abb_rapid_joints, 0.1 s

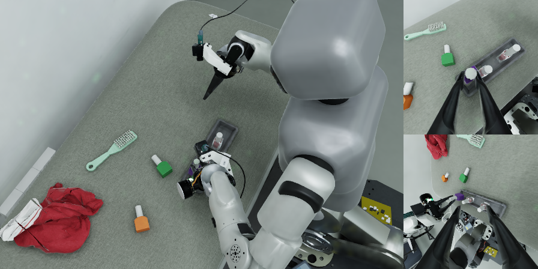R joints -34 -21 15 -11 53 -24 86, 300 -82 184, 29 56 -78, 17 -83 -53, 41. L joints -21 39 -52 -14 -33 11 28, 259 75 97, 63 -47 -62, -63 -77 -5, 16. Camera 31 538 1131, 21 -46 -86, -91 -42 0
T_ROB_R: MoveAbsJ [-33.6,-20.6,15.4,-11.1,53.2,-24.3,85.8], vmax, fine, tool0;
T_ROB_R: g_MoveTo 40.9;
T_ROB_L: MoveAbsJ [-21.0,38.8,-51.9,-13.6,-33.0,11.4,28.2], vmax, fine, tool0;
T_ROB_L: g_MoveTo 15.6;

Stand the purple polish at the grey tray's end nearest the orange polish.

T_ROB_R: MoveAbsJ [-45.4,-23.6,19.1,4.2,68.1,-28.7,88.6], vmax, fine, tool0;
T_ROB_R: g_MoveTo 41.1;
T_ROB_L: MoveAbsJ [-19.0,36.8,-53.7,-6.7,-30.6,10.3,21.6], vmax, fine, tool0;
T_ROB_L: g_MoveTo 0.0;
